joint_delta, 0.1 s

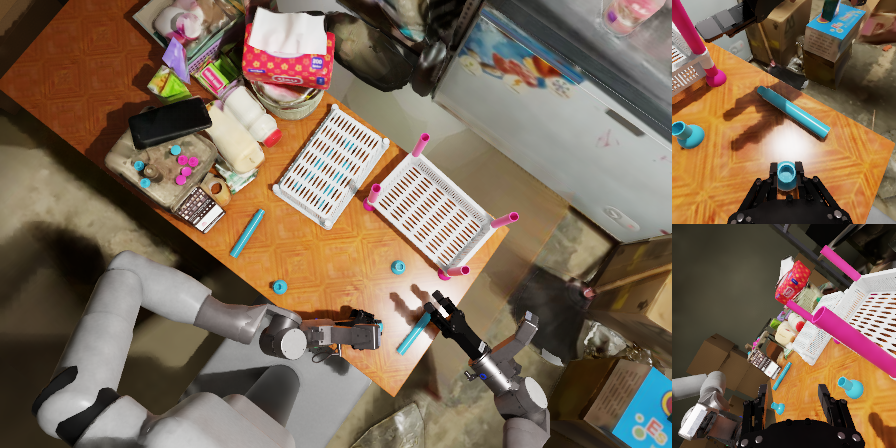R joints 61 53 -106 -65 111 7 67, 448 -143 153, 21 98 -2, 54 -13 -83, 59. L joints -28 30 80 -109 -50 32 29, 331 -90 37, 47 -61 -64, -79 -62 0, 20. Camera 346 38 1150, 11 8 -99, 60 -80 0

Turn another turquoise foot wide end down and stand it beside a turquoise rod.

R500500500500500500500501 L500501500501500499498497
